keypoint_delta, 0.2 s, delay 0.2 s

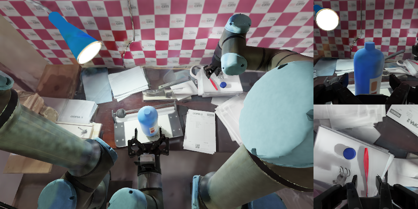R 273 656 487, 2 100 8, -93 5 -36, 44. L -49 578 172, -6 26 96, 100 0 6, 88. Camera 748, -3 90 44, 100 3 0

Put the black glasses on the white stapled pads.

R500482498509499506492501499 L500500500
